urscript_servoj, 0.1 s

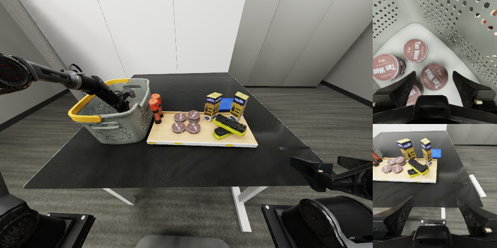R joints 4 -4 -28 -4 72 1, 90 -338 202, 78 -2 -63, -2 -100 1, 106. L joints 5 123 -87 -26 43 61, 476 262 54, 27 -30 -92, -70 -72 2, 90. Camera -22 -24 439, 73 -2 -68, -4 -100 -1
servoj([0.0785, -0.0756, -0.4837, -0.0631, 1.2584, 0.0224]) # right
rq_move(2) # right
servoj([0.0822, 2.1401, -1.5100, -0.4478, 0.7562, 1.0667]) # left
rq_move(40) # left

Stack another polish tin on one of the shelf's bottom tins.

servoj([0.0832, 2.1589, -1.4916, -0.4705, 0.7199, 1.0939]) # left
rq_move(37) # left
